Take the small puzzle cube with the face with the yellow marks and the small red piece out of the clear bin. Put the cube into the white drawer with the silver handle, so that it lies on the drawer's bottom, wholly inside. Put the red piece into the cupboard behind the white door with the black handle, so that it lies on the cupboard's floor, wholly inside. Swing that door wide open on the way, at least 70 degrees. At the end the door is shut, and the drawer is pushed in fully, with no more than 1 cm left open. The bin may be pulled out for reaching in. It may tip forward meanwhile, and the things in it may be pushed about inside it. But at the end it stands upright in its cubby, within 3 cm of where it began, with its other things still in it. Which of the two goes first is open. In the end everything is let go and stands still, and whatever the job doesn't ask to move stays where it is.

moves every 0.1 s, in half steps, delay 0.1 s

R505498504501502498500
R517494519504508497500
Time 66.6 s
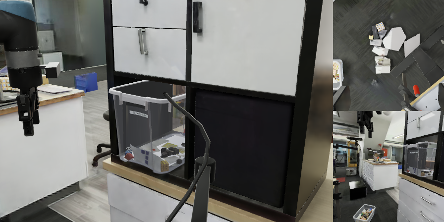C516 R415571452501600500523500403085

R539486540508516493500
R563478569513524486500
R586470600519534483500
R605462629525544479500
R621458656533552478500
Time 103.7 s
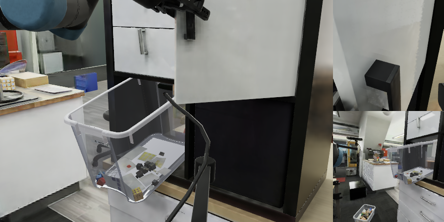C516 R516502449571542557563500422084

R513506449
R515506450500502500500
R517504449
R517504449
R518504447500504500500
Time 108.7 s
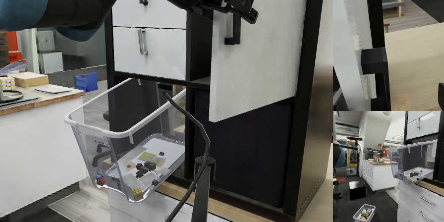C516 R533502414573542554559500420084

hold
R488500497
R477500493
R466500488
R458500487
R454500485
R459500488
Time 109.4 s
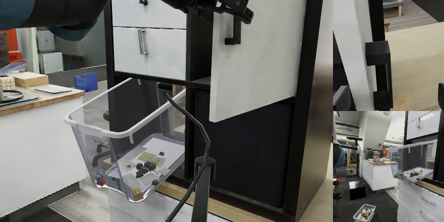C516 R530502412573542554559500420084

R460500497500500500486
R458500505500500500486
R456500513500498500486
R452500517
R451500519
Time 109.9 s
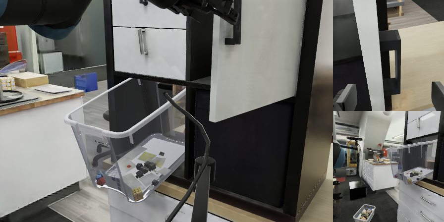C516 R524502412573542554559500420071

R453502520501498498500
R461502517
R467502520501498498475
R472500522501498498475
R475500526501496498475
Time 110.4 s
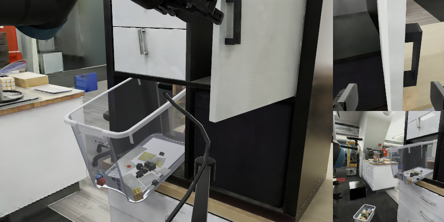C516 R518502414573542555560500420070

R477500527
R477500527500496500489
R478500527
R479500526
R482500525
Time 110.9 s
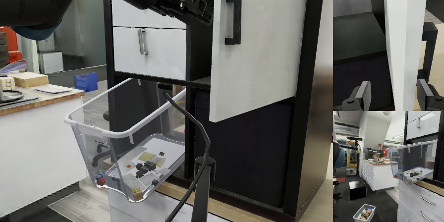C516 R515502417572541556561500421046

R483502523
R484502521501498498500
R484502519
R487502518
R488500516
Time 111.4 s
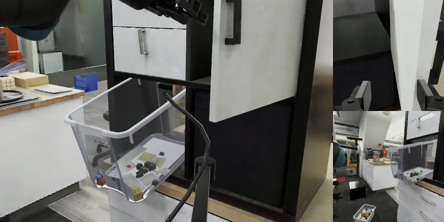C516 R513502420572541556562500421046

R488500516
R489500515
R490500513
R490500513
R490500513
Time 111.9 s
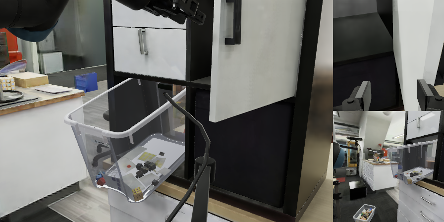C516 R512502421572541557562500422046

R490502511
R493502510500498500500
R493502510
R493500510
R493500510
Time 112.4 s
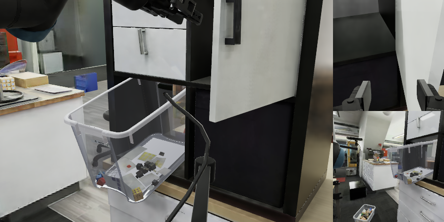C516 R511502422572541557562500422046

R493500510
R494502508
R495502506
R496502505
R496502503
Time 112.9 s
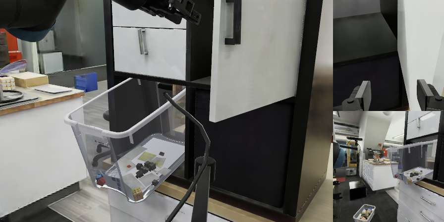C516 R510502423571541557563500422046

R498500504
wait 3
R500502509498498499500
R504510535498496499500
R509520575494492499500
R510532624492488498500
R509544679489484495500
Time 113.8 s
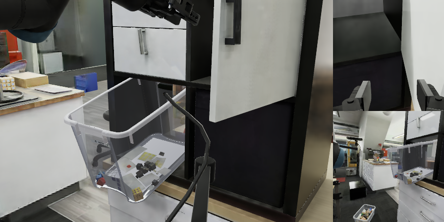C516 R510503428570541558564499423046

R499550729490480493500
R481554776490478489500
R481542725493482490500
R458542750496482489500
R432542773500480487500
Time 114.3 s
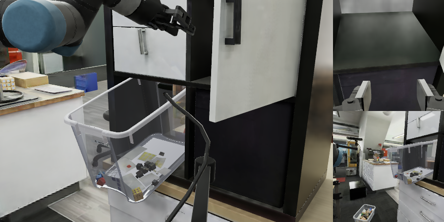C516 R509510460566542562571492430046

R439532719501484489500
R411532746504484486500
R382530756507482486500
R400524703508486488500
R376524713510486487500
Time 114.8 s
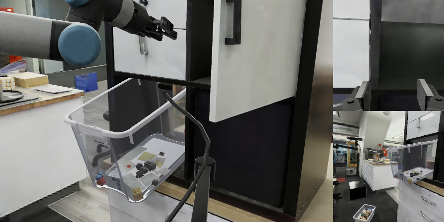C516 R498516497563537568576488437046

R361522707514486489500
R349522701516486490500
R352520678515486492500
R381514636511490494500
R418510590508492497500
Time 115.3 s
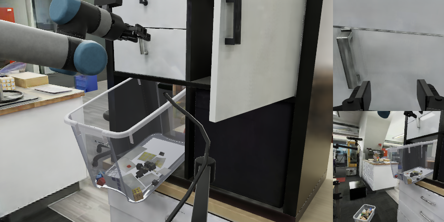C516 R477519527559529575580488442046

R453504553505496498500
R478502527
R491500514
R499500506
R502500505
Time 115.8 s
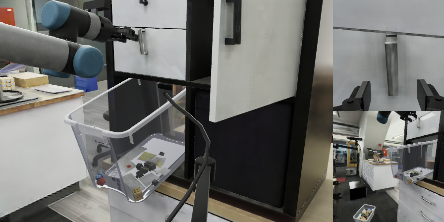C516 R469520535558526577581488443046

hold
hold
hold
hold
hold
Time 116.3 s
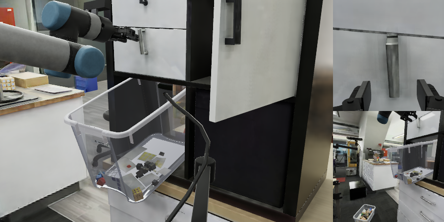C516 R469520536558526577581488443046

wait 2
R505504504500500500486
R510506511500500500486
R514508518500500500486
R517508521
R518508524
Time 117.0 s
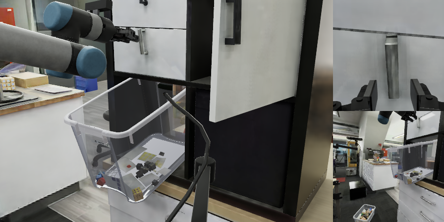C516 R470521537558526577581488443032

R516508523
R514508522
R513506519
R511506519
R508504515
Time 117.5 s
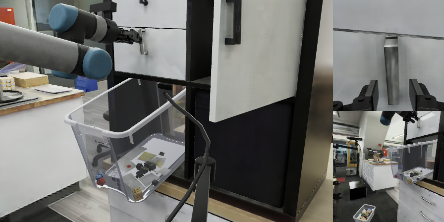C516 R473522540558526577581488443032

R507504512
R507504512
R506504511
R506504511
R507502510
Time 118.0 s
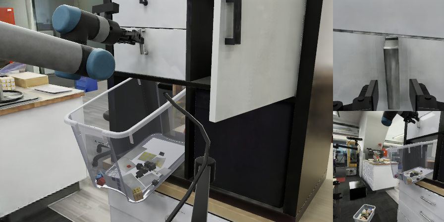C516 R474522542558526577581488443032

R505502509
R505502509
R505502509
R505502509
R505502509
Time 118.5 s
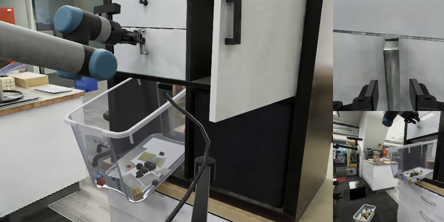C516 R475523543558526577581488443032

R503502508
R504502506
R504502506
R504502506
R503502508
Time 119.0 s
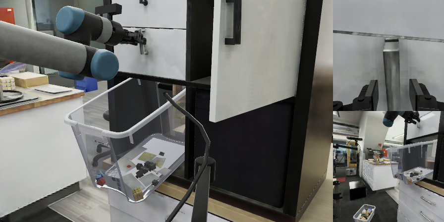C516 R476523544558526577581488443032

R503502508
R504502506500500500487
R502502505500500500487
R501500503500500500487
hold
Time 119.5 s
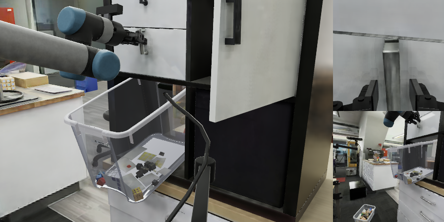C516 R476523545558526577581488443026

hold
hold
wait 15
R500500500500500500492
R500500500500500500492
R500500500500500500492
